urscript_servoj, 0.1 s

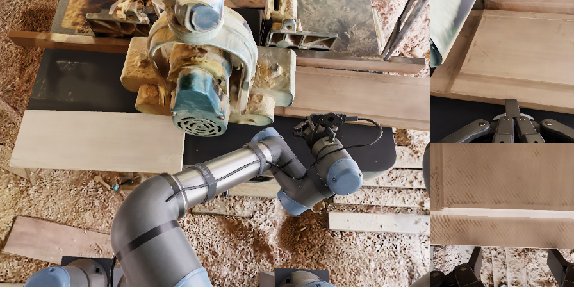R joints -119 -128 -67 -78 95 -118, 583 -780 6, 0 10 -99, 100 -4 -1, 70. L joints -146 -137 -73 -29 132 -48, 510 -339 18, 77 5 -64, 7 -100 0, 0. Camera 103 -94 878, 35 4 -94, 5 -100 -3
servoj([-2.0785, -2.2346, -1.1635, -1.3687, 1.6629, -2.0548]) # right
rq_move(50) # right
servoj([-2.5404, -2.3910, -1.2669, -0.5093, 2.2972, -0.8404]) # left
rq_move(255) # left

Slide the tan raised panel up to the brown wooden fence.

servoj([-2.0608, -2.2168, -1.1875, -1.3567, 1.6654, -2.0384]) # right
servoj([-2.5405, -2.3910, -1.2681, -0.5062, 2.2974, -0.8399]) # left
